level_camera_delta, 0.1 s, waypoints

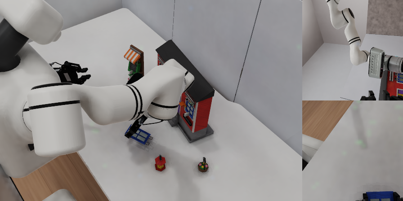R -65 939 737, -42 90 15, 41 4 91, 46. L -206 755 814, 92 -31 -24, 27 94 -20, 20. Camera 989, 0 73 68, 100 0 0

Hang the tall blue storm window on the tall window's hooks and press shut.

R480476513489522520497 L500500500500500500501
